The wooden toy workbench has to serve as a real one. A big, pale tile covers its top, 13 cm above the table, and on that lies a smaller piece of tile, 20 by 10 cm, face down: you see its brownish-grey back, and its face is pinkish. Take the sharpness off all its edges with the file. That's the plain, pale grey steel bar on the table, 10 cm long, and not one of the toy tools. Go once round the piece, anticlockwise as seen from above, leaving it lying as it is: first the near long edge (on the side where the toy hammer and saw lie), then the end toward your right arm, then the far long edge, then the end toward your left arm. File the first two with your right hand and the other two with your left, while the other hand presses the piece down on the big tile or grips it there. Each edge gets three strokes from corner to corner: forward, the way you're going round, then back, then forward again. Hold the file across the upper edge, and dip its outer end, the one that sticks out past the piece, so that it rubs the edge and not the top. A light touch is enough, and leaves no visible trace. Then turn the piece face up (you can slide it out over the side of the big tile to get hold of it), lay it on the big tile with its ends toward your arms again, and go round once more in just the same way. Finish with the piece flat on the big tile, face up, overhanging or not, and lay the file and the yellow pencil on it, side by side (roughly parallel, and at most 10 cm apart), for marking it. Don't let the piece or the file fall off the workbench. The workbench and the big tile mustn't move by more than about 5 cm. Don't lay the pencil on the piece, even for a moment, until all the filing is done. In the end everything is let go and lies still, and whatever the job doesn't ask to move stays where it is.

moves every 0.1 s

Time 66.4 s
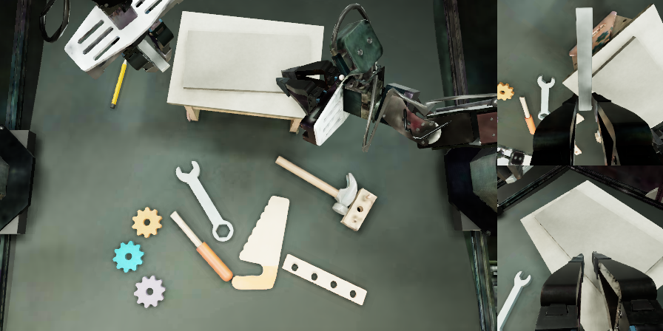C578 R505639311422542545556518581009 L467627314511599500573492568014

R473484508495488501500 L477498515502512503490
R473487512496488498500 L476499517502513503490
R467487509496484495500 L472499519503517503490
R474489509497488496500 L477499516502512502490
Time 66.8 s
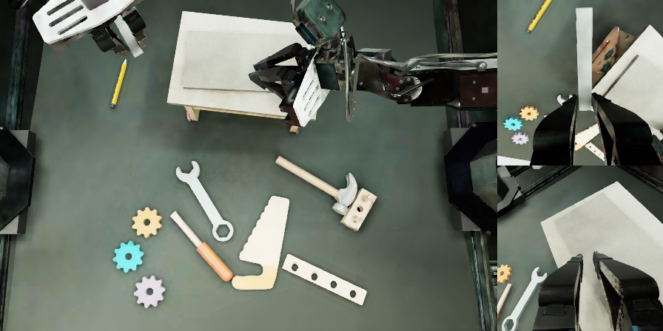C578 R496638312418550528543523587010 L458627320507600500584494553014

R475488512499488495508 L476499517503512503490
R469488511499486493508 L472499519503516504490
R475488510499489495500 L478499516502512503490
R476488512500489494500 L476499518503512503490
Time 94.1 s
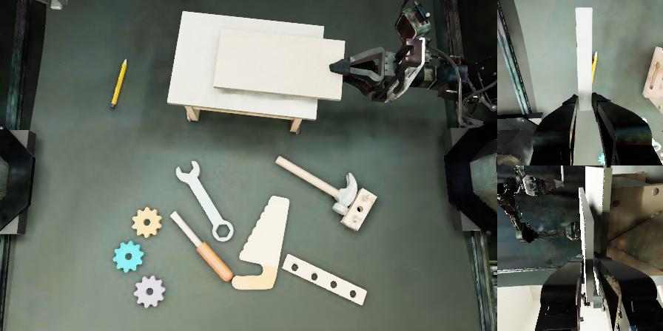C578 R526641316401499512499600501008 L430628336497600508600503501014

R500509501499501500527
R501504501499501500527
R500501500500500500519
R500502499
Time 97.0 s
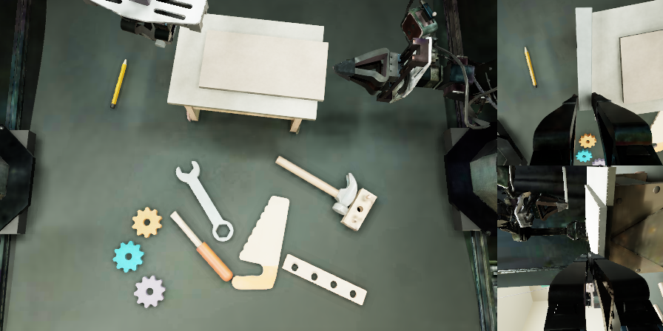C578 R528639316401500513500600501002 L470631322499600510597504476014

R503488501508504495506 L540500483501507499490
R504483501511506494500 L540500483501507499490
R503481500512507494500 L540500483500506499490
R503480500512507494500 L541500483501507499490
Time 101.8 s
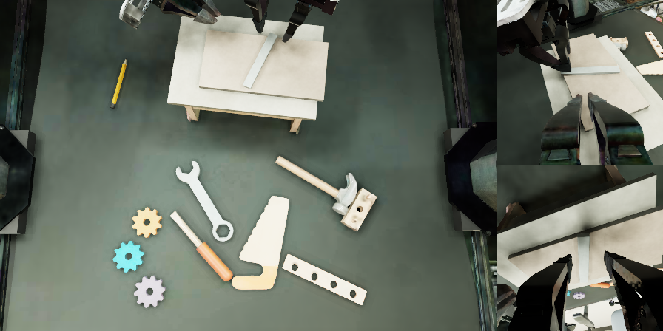C578 R505641328490597478591500458034 L482634332584540462458501409003

L503516500496518502495
L503516498497514502500
L503512499498507501500
L502510500
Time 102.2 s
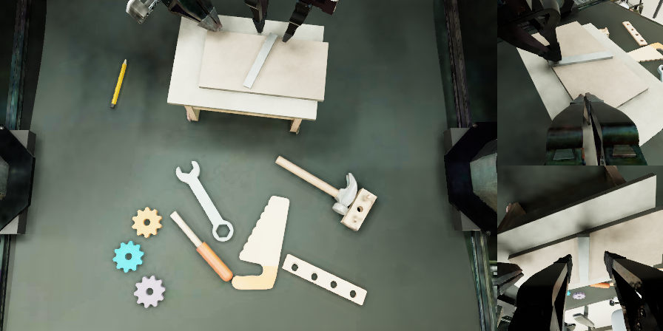C578 R505641328490597478591500458034 L482640333575541449445496416000

L503507500
L503503500
L502503499
L502504499
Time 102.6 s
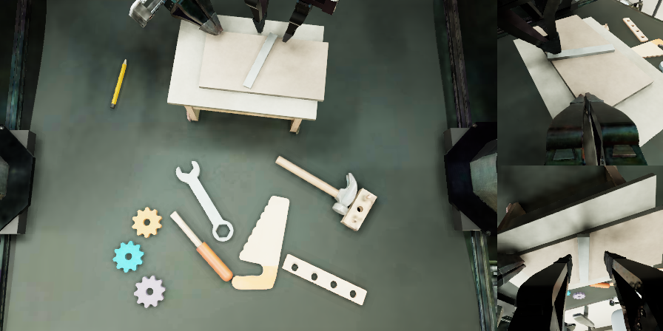C578 R505641328490597478591500458034 L483643333575541449445497417000

L502504499
L502506499
L501506498
L500505498
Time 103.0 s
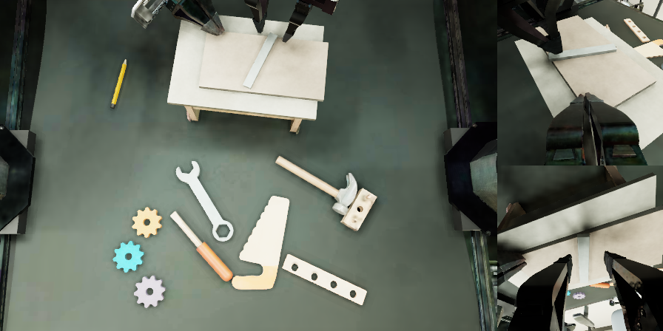C578 R505641328490597478591500458034 L483643333576540449445498417000

L500505497
L500505497
L500505498
L500504498
L500505497
L500505497
L500505498
L500505497
L500505498
L500506498
L500505497
L500505497
L500505498
R499503500 L500505498
R498505501 L500505498
R497507500 L499505498
R497509500 L499505498
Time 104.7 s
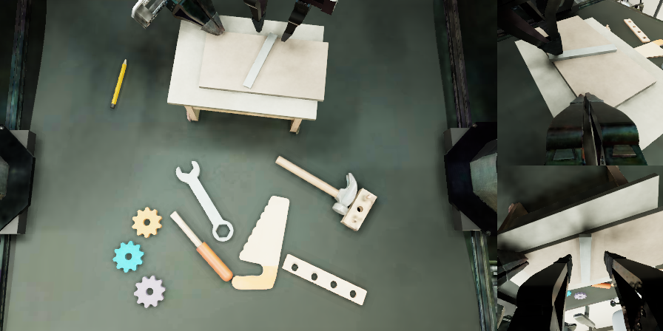C578 R504641328489597479591501458034 L483643334576540449445498417000

R498512500 L500505498
R499514499 L500505497
R500516499 L500505497
R501517498 L500505498
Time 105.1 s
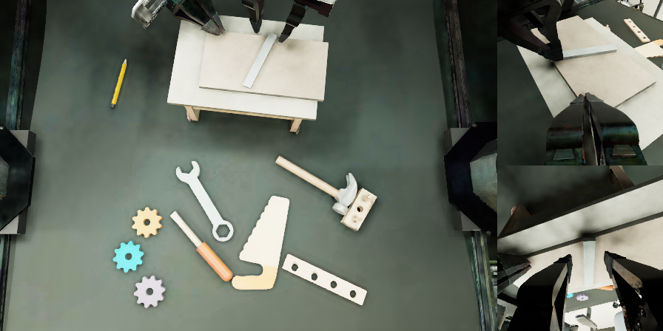C578 R503643329488597479590502457034 L483643334576540449445498417000

R502517498 L500505498
R502517497 L500505498
R502517497 L500505498
R501517496 L500505498
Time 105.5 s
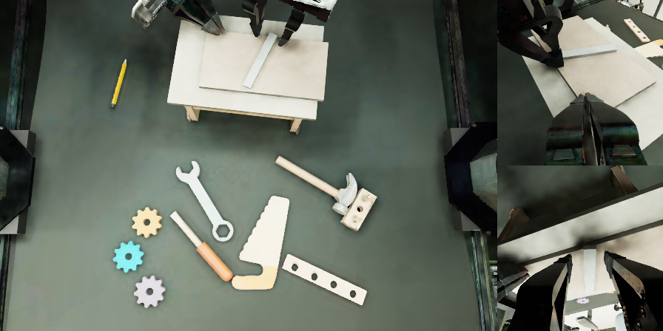C578 R504646329488597479590502457034 L483643334576540449445498417000

R501517497 L499505498
R500500500500500500500 L499505498
R500500500 L500505497
L500505498
R500502500 L500505498
R500505500 L500506498
R500507500 L499505498
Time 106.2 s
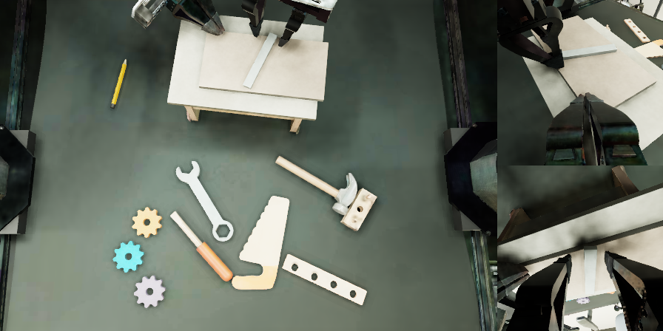C578 R503646329488597480590503457035 L483643334576540449445498417000

R500507500500500500465 L500506497
R501507499500500499465 L500505498
R501506499499500499480 L499505498
R502506499499500499487 L499505498
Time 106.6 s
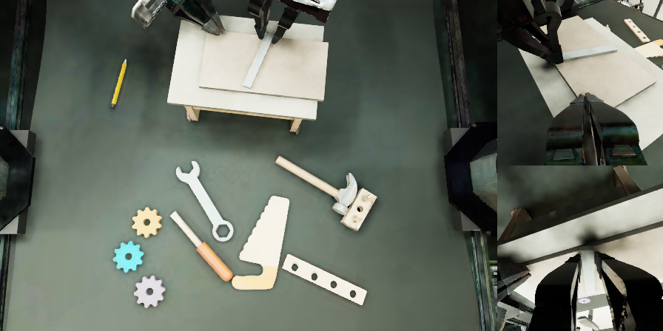C578 R503646329487597480590503457014 L483643334576540449445498417000

R502507499499499499487 L500505497
R502507499499499499487 L500505498
R502491499 L500505498
R501477499 L500505498
R501479499 L500505497
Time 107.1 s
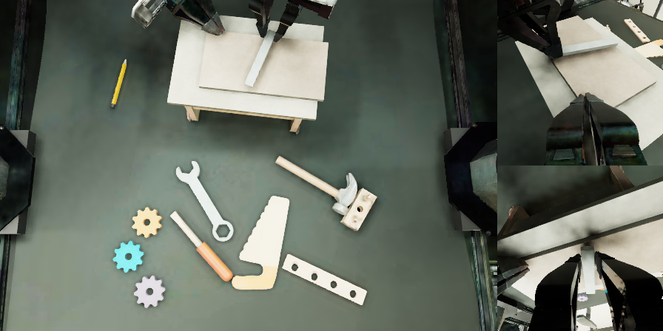C578 R504643328488597479590501457014 L483643334576540449445498417000

R499486501 L500505498
R499494501 L499505498
R499495502 L499506498
R499496501 L500506497
R499496501 L499505498
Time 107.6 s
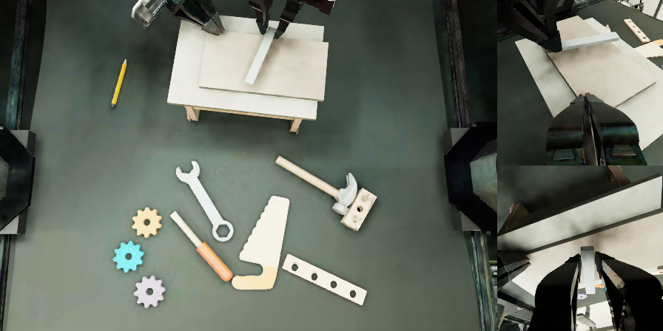C578 R504641328489597479591501458014 L483643334576540449445498417000

R499496501 L500505498
R499496501 L500505498
R500498500 L500505497
L500505497
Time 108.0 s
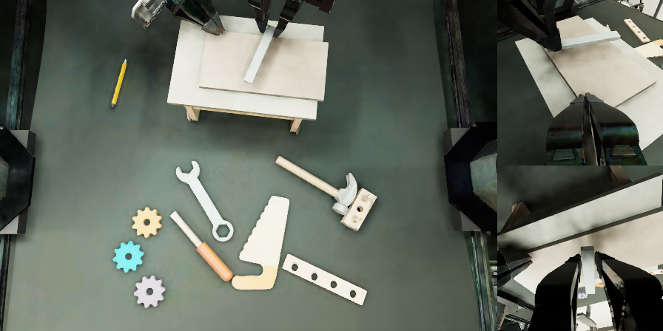C578 R503641329488597479590502457014 L483643334576540449445498417000

L500505498
R492491499508500502490 L500505498
R484483497515500504490 L500505497
R479481493519499504490 L500506497
R476483489520498505490 L500505498
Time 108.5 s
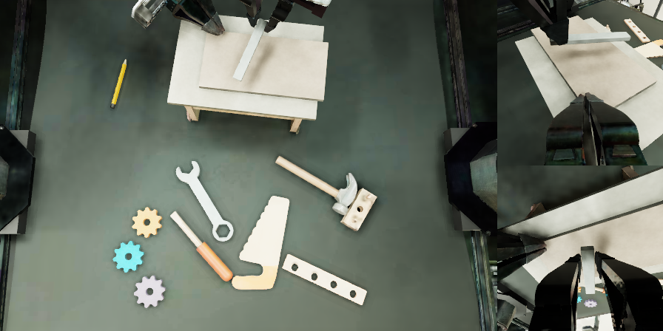C578 R499636328484599495589513457014 L483643334576540449445498417000

R477485492521498505490 L499505498
R478487494521498504490 L499506498
R480491494521498503490 L500505497
R480492494521498503490 L500505498
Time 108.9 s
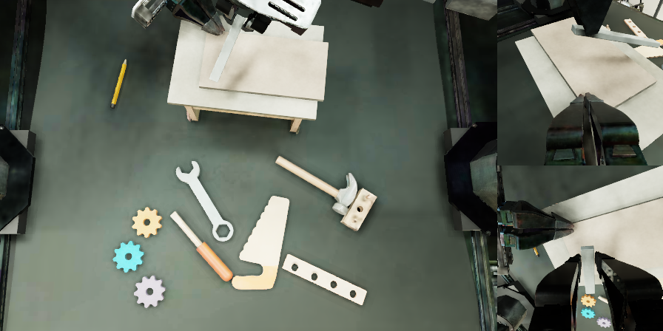C578 R490630327476595520588530463014 L483643334576540449445498417000

R482504494518498503490 L500505497
R484517495516498502490 L499505498
R492532499509501499490 L499505498
R498541502504502497490 L500505498
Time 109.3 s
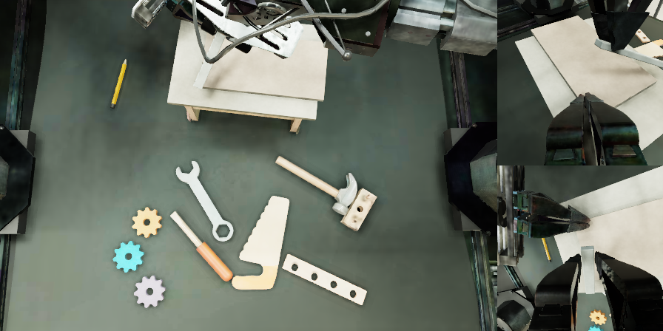C578 R485634325472590534586539468014 L483643334576540449445498417000

R508534502501502496490 L500505497
R516524500501500496490 L500505498
R524515499501500496490 L500505498
R530510498501500497490 L499505498
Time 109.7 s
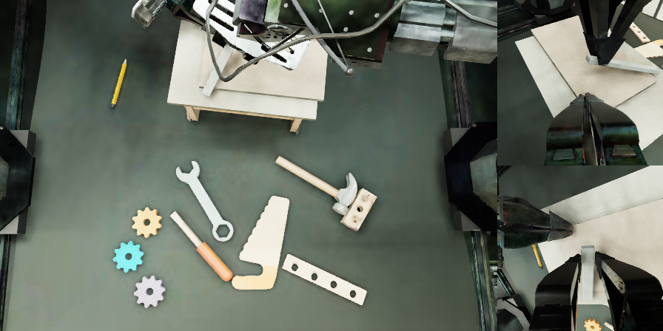C578 R490640325474590535586538467014 L483643334576540449445498417000

R537508498501500497490 L500505497
R542507499502500497490 L500505497
R530507500 L500505498
R531508500 L500505497
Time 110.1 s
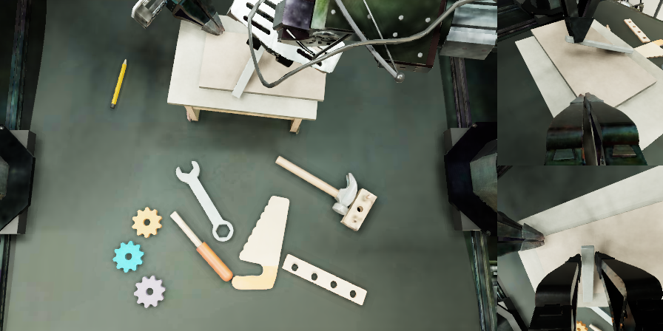C578 R501640324475590536586538467014 L483643334576540449445498417000

R536509498 L499505498
R535508499 L500505498
R537509498 L500505498
R540510496501500497490 L500505498
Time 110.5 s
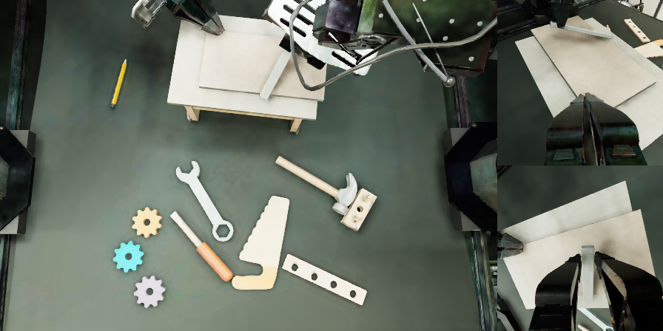C578 R513639324475590537586538466014 L483643334576540449445498417000

R535510496501499497490 L500505497
R536510496501499497490 L500505498
R539511496501499496490 L500505498
R539512496501499496490 L500505498
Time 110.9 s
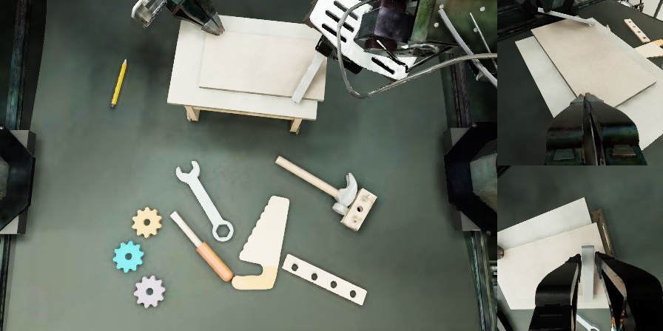C578 R525639322475589538586539466014 L483643334576540449445498417000

R535512497501499496490 L499505498
R529512498501499496490 L499505498
R525512498500499496490 L499506498
R509511500500499496490 L500505497
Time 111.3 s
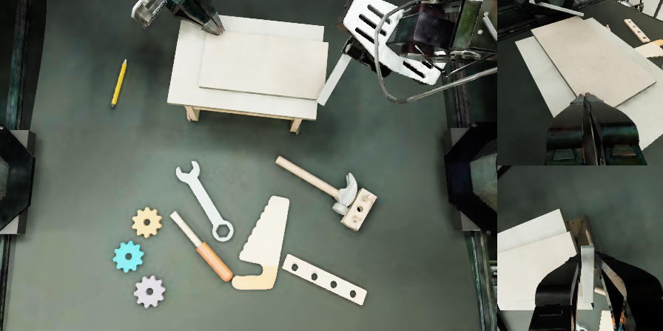C578 R534639322474588539585540466014 L483643334576540449445498417000

R495511502501499495490 L500505497
R482511503501499495490 L500505497
R473509503501499496490 L499505498
R465507504501499496490 L500505497
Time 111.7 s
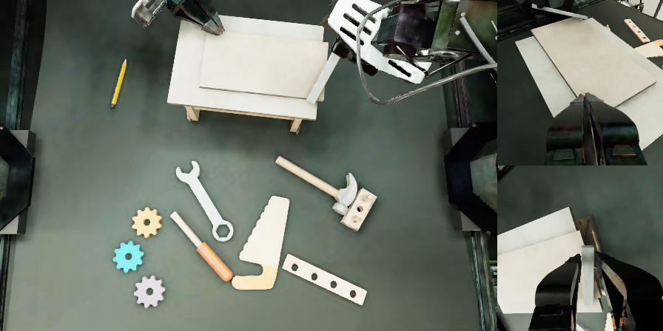C578 R528639323476588540586539466014 L483643334576540449445498417000

R460507505502500496490 L500505497
R470507503502499496490 L500505498
R469507503502499496490 L500505498
R464506504502499496490 L499505498
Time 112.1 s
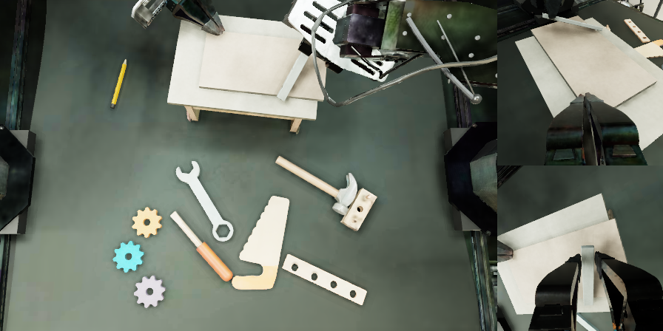C578 R516639324477588542586538466014 L483643334576540449445498417000

R464507504502499496490 L500506497
R462507503502499496490 L500505498
R461508505501499497490 L500506497
R464508504501499497490 L499505498
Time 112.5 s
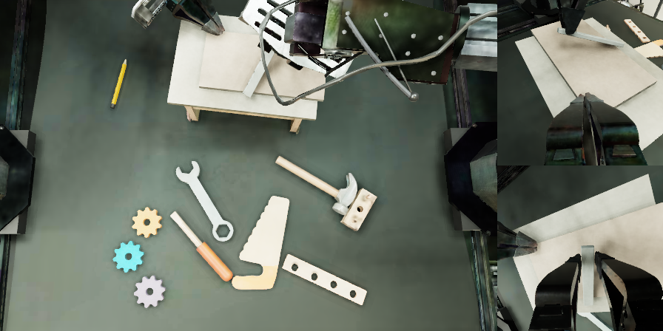C578 R503639325479587543586538466014 L483643334576540449445498417000

R464509505501499497490 L499505498
R460508505501499497490 L500505497
R471508503501499497490 L500504497
R475508502501498497490 L500505498
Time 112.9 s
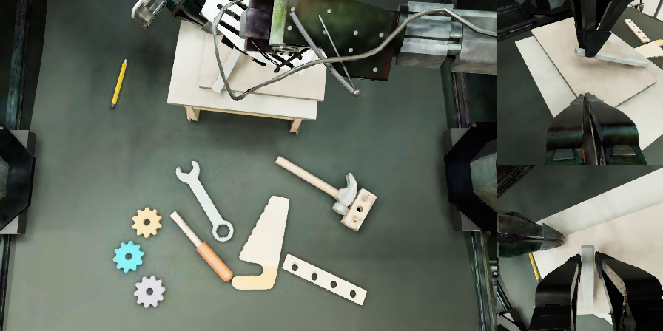C578 R492639327479587544586538465014 L483643334576540449445498417000

R474508503502498497490 L500505498
R473508502502498497490 L499505498
R475508502502498497490 L499506498
R492507500501498497490 L500505498
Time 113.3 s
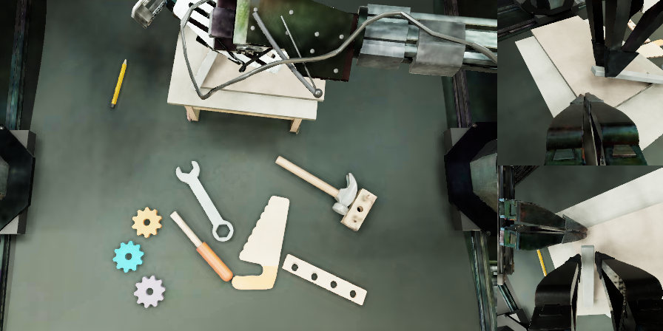C578 R484639327480587545586538466014 L483643334576540449445498417000

R507508498501498497490 L500505497
R521507497501499497490 L500505497
R530507496502499497490 L499505498
R535505498501494494490 L500505498
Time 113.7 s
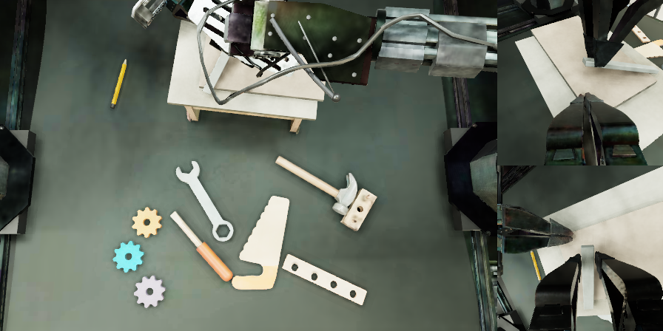C578 R490640326481587545587537467014 L483643334576540449445498417000

R536505499500488491490 L500505498
R540504500500486490490 L500505497
R544505502500486490490 L500505497
R531506500500491492490 L500505497
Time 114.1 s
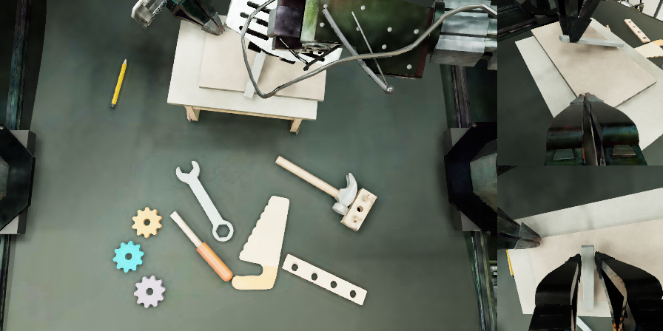C578 R503639326482589542594529481014 L483643334576540449445498417000

R531507499500490492490 L499505498
R536508496500487490490 L500505498
R528507498500491493490 L500505497
R527508498499491492490 L500505497
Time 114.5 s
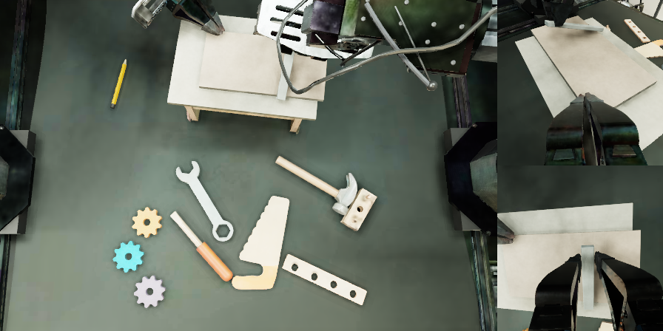C578 R513639325483590540597522492014 L483643334576540449445498417000

R529509497499488490490 L500505498
R529509496500485489490 L499505498
R526509496500485489490 L499505498
R520510496499485488490 L500505497
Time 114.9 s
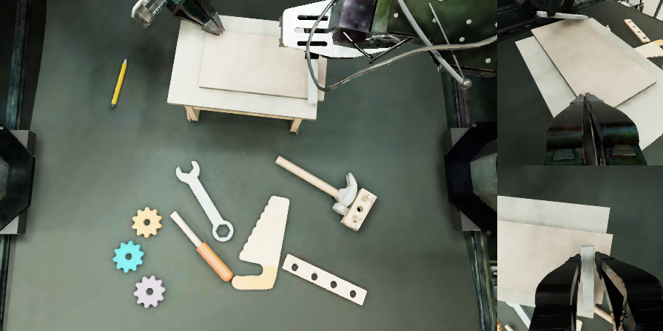C578 R521639323485591538599513510014 L483643334576540449445498417000

R515510497499485488490 L500505498
R506496495500483492490 L500505498
R498481493501480497490 L500505498
R491479493502478500490 L500505498
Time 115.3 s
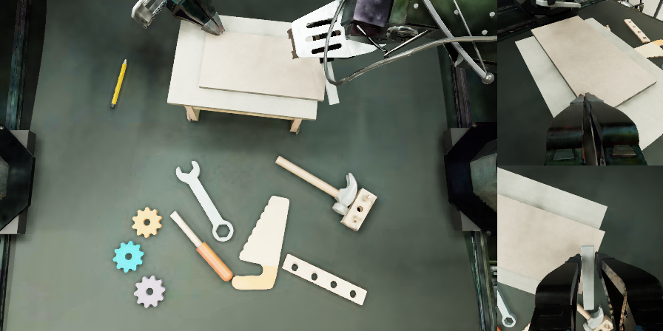C578 R523635321483592535595506532014 L483643334576540449445498417000

R488485493503477502490 L500505497
R486493492503477502490 L499505498
R486497492502477502490 L499505498
R487502491502477501490 L499505498
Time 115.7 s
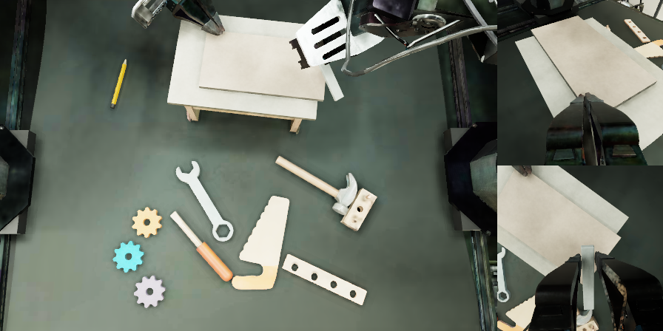C578 R519630318469590531581509558014 L483643334576540449445498417000

R488504491502477501490 L500505498
R490506492502478501490 L500505498
R490506492501478501490 L500505498
R490508493501478500490 L500505497
